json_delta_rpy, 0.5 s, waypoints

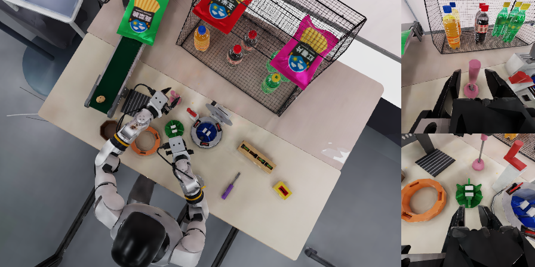R 297 77 58, 51 49 -71, 69 -72 0, 23. L 447 169 102, 89 -25 -38, -28 -96 0, 44. Camera 263 -42 1268, 8 4 -100, 47 -88 0

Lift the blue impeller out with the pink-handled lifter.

{"right": {"position": {"x": 0.0, "y": 0.2, "z": 0.2}, "grip": 0.30}, "left": {"position": {"x": 0.2, "y": -0.1, "z": -1.5}, "rotation": {"roll": 0.0, "pitch": -0.1, "yaw": -0.2}, "grip": 0.00}}
